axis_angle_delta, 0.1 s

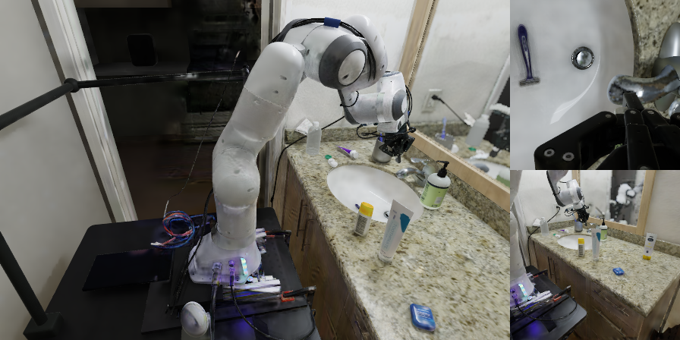R 659 232 117, 34 -4 -94, 94 -6 34, 0. Camera -47 -583 625, 14 84 -52, 99 -17 0

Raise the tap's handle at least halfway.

position: 1.2 -1.4 -0.1; rotation: 0.43 -0.72 0.55 2.8
